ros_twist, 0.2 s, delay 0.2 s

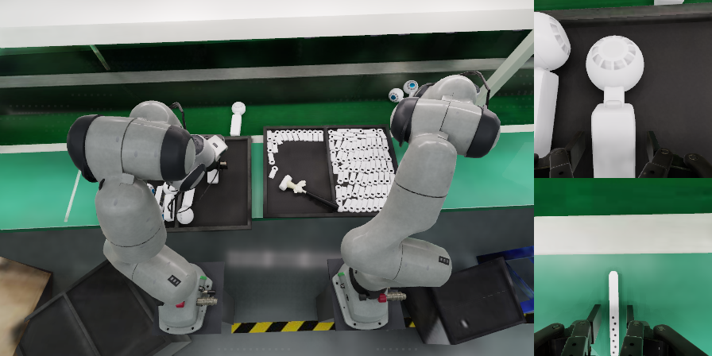R 537 -651 15, 0 0 -100, 1 -100 0, 30. L 448 227 35, 32 -1 -95, -2 -100 0, 68. Camera -168 2 1109, 47 1 -89, -2 -100 -2

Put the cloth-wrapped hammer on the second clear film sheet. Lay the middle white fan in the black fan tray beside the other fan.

right_twist: {linear: {x: -0.033, y: 0.075, z: 0.169}, angular: {x: 0.01, y: -0.01, z: 0.09}}
right_gripper: {position: 0.046}
left_twist: {linear: {x: 0.024, y: -0.005, z: 0.120}, angular: {x: 0.00, y: -0.01, z: -0.01}}
left_gripper: {position: 0.068}
